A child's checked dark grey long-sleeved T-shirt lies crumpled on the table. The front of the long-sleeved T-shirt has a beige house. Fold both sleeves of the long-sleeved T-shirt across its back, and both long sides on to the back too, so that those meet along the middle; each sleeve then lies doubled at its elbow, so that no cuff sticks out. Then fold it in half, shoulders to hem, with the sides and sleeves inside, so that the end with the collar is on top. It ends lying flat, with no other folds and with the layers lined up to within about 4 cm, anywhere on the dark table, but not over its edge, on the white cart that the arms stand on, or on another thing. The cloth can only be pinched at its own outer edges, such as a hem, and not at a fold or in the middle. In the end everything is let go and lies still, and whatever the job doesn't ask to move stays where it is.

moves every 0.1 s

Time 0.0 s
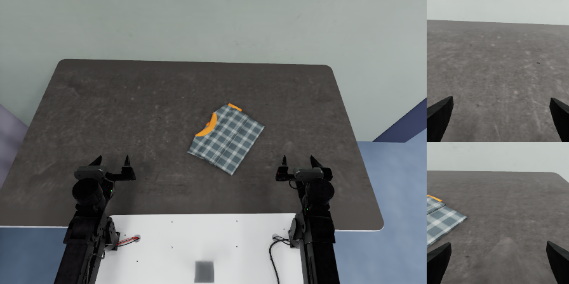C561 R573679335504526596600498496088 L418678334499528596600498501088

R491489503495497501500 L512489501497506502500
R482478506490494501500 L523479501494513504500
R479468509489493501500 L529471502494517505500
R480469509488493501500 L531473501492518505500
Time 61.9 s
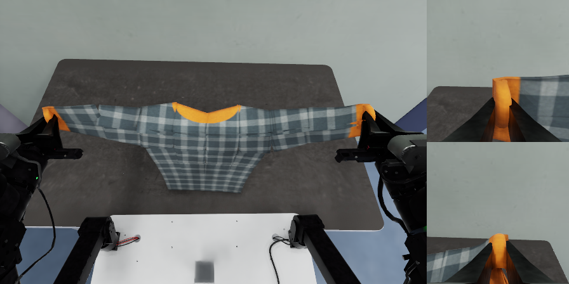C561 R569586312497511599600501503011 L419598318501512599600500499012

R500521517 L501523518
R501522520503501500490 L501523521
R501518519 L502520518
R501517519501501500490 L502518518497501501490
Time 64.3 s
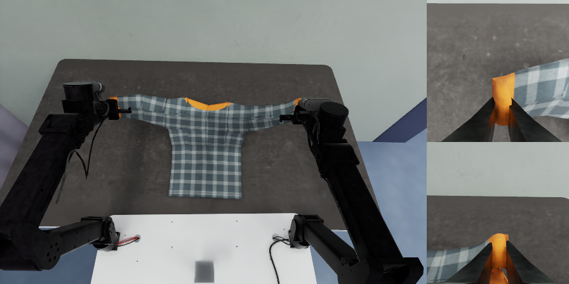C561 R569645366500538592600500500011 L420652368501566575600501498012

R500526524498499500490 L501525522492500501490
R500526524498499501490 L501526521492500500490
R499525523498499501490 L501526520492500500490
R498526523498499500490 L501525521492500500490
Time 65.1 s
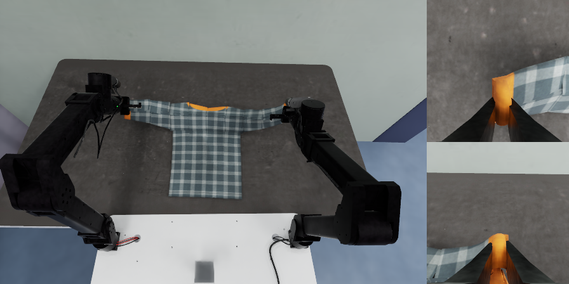C561 R569667380500547588600500500011 L420671382501580560600501498012

R498523519498499500490 L502524516492500500490
R498531522496499501490 L502533517490500501490
R498516516 L501522509493500501490
R498516516500499500490 L502521510493500500490
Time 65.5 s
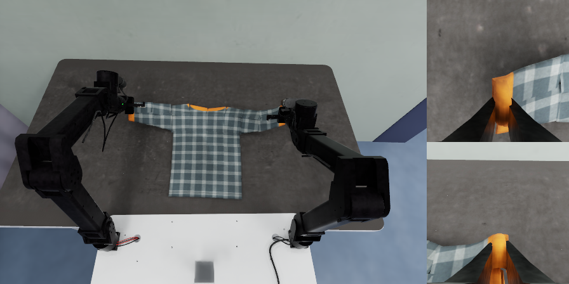C561 R569677386500551586600500500011 L420680387501585553600501498012

R498522520499499500490 L501525515493500500490
R498531522 L502534516491500501490
R498530523498499501490 L502534516490500501490
R499527523498499501490 L503530516491500501490
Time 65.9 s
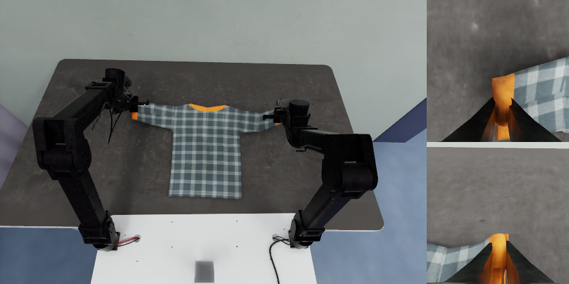C561 R568688392499554584600500500011 L420689394501589546600501498012

R498524520498499500490 L502527513491500500490
R498516513 L502519507493500500490
R498513511499499501490 L501517505494500500490
R498512512 L501517505494500500490
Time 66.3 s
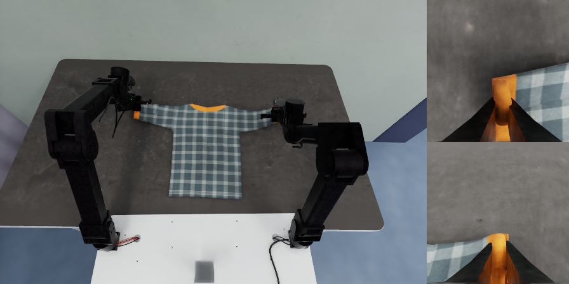C561 R568695398499556583600500501011 L420696399500592539600501498012

R498514510499499501490 L501518504494500500490
R498512508 L501516502494500501490
R498510508499499500490 L502513502495500500490
R497508508 L502512502496500500490
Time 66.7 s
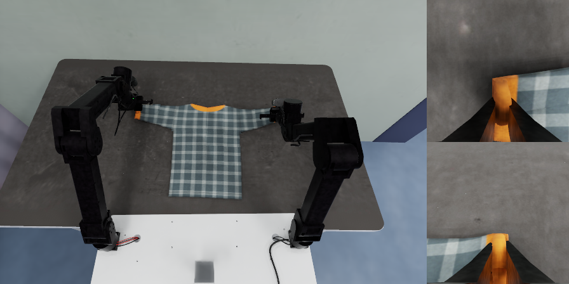C561 R568699400499557582600500501011 L421700401500593536600501498012

R497508506 L502511501496500500490
R498509506499499501490 L502511501496500500490
R499509506 L502512501496500500490
R498507505 L502511500496500500490
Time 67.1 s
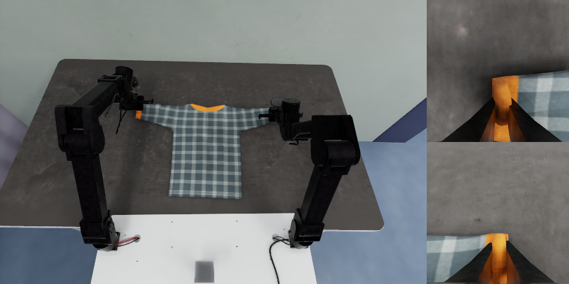C561 R568701402499558581600500501011 L421702402500594534600501498012

R498505503 L502508498497500500490
R498503503 L502506497
R498502502 L501506498
R498503502 L501506498
R498503502 L501506497
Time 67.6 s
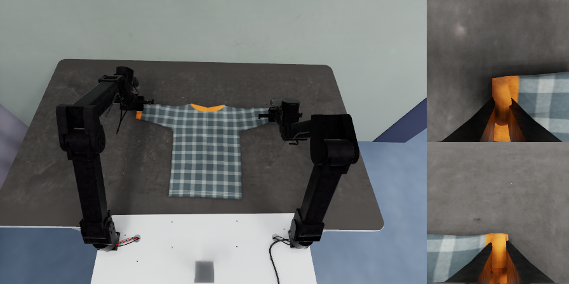C561 R568702402499558581600500501011 L421703402500594533600501497012

R499502501 L501505498
L501503499
L500502499
hold
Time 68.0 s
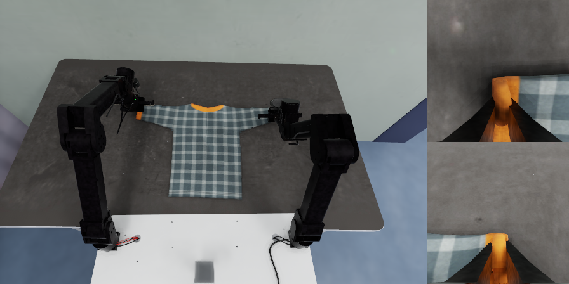C561 R567702402498558581600501502011 L421704402500595532600501497012

hold
hold
R493487495499501500490 L500500500500500500525
R487474490 L500500500500500500525
R487472489 L500500500500500500518
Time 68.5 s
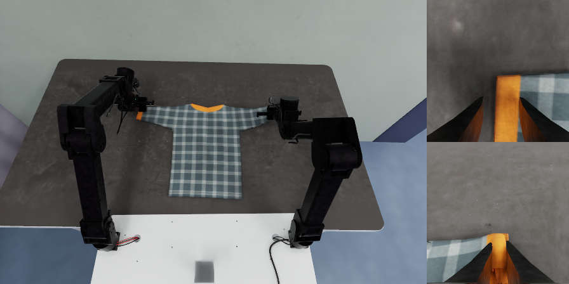C561 R564695401498557582600501502011 L421704402500595532600501497034

R487476489499503499490
R485476488498503499490
R486476490498503500490
R483470494 L500486495
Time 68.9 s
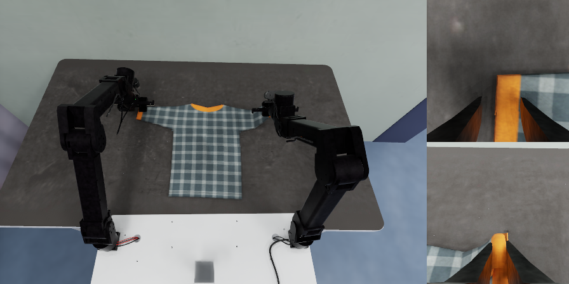C561 R557685398499558582600501501011 L421704401500595531600501497035

R478466496 L500472490
R477464497 L500473489506500500500
R480469497 L500485490511500500500
R485477497 L501495494512500500500
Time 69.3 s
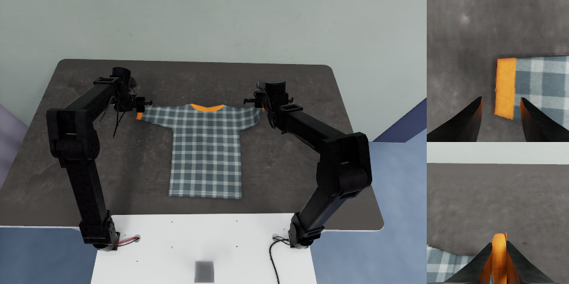C561 R549673398499558582600501501011 L421697397500593536600501497035

R483478498 L501495497514499500500
R478477498 L501492498516499499500
R479480498 L500492499515500499500
R476489498499502497490 L500492499515500499500
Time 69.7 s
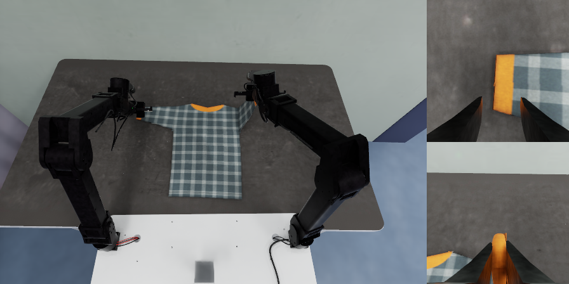C561 R539664398498558582600501501011 L422697394500587550600501498035

R471496499499502495490 L501493497516500499500
R473499499499502495490 L501493498514499499500
R474501499499502493490 L501493499515499499500
R472503500499503490490 L500493497516499499500
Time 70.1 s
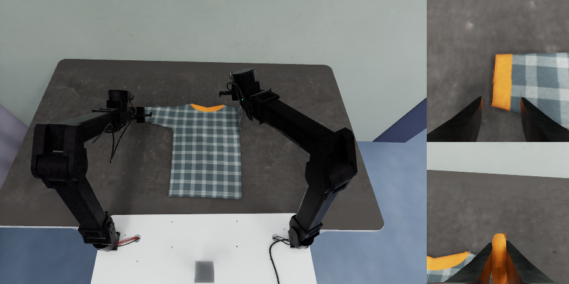C561 R526663398503558581600494501011 L422697391501576565600500499035

R474504500499502489490 L500493497515500500500
R475511499499502487490 L500493498516500499500
R477517500500502484490 L500494496517500499500
R483517499500502485490 L500493497515500499500
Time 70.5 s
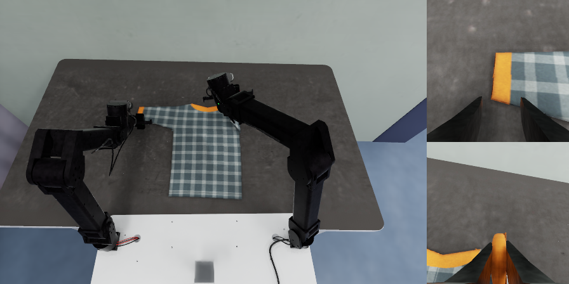C561 R514668398512557581598479501011 L422697388501565576600500499035

R484519499499502483490 L501491501510499499500
R485521501500502480490 L501491503506499500500
R485525499499502477490 L500494502
R486524498499501476490 L499496500
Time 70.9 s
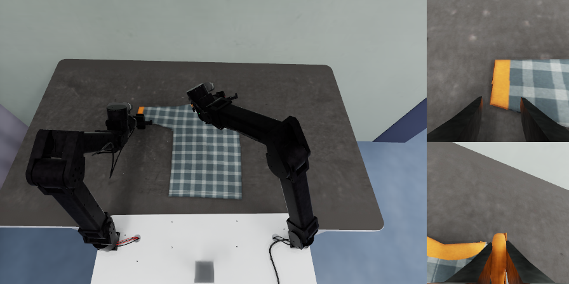C561 R506677398525553581590456501011 L422696389501560580600500499035

R488520499500501476490 L499496500
R488519500500502476490 L499496500
R483520500500502477490 L500497501
R481520499500501478490
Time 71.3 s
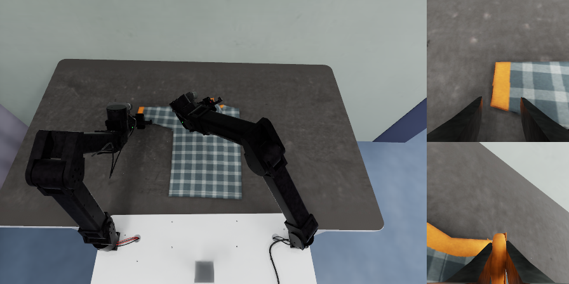C561 R498686398538544582575434501011 L422695389500559581600500500035

R485516498499501483490
R496507498499501490525
R504500499500502495525
R505497500501502497519
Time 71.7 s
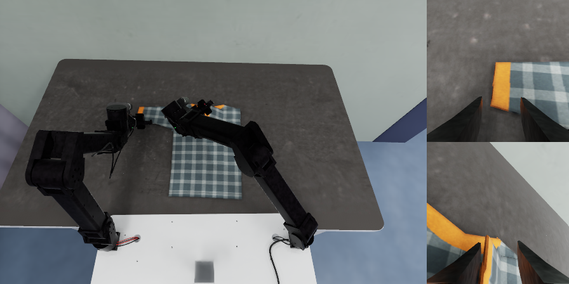C561 R495689398542540581568426501034 L422695389500559581600500500035

R504498500
R504500499
R504500499
R503500499
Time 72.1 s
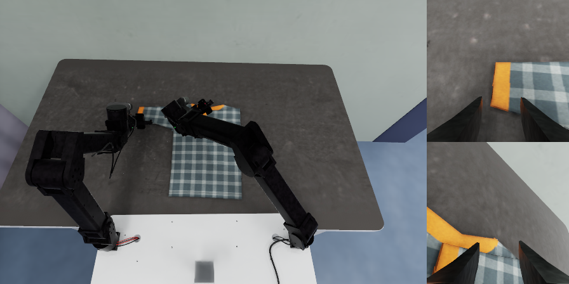C561 R495688398543539581567426500035 L422695389500559581600500500035

R498497492
R494494487
R491493485
R491491487
